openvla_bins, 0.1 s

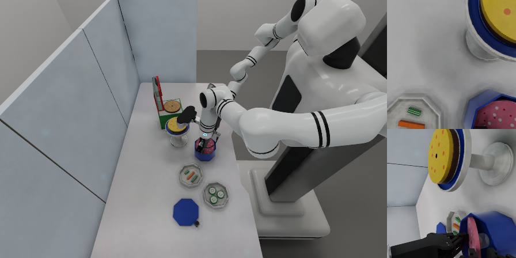R 80 24 810, -45 88 -12, 23 25 94, 19. L 38 100 786, -7 60 79, 51 -66 55, 0. Camera 730, 0 -64 -77

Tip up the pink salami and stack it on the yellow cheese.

128 129 127 128 128 128 82 128 128 128 128 128 128 0
